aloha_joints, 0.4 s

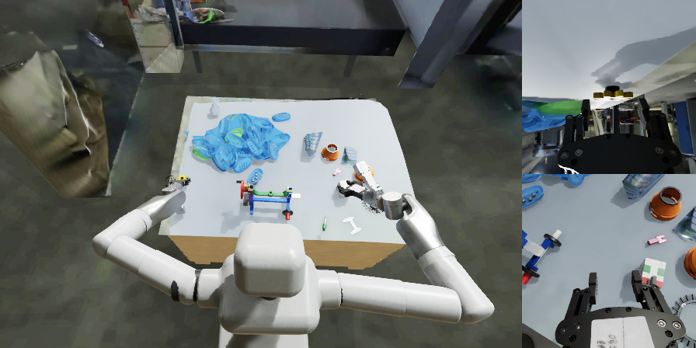R joints 35 102 -44 -117 86 27 13, 438 -322 236, 66 38 -65, 50 -87 0, 40. L joints -77 65 112 -83 72 -6 -24, 551 435 34, 70 12 -70, -17 99 0, 57. Camera -122 19 1243, 51 1 -86, 3 -100 1
[-1.341, 1.132, 1.950, -1.451, 1.262, -0.111, -0.427, 0.82, 0.604, 1.779, -0.774, -2.036, 1.504, 0.468, 0.221, 0.57]

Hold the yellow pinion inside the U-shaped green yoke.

[-1.318, 1.082, 1.950, -1.375, 1.251, -0.102, -0.395, 0.82, 0.604, 1.779, -0.774, -2.036, 1.504, 0.468, 0.221, 0.58]
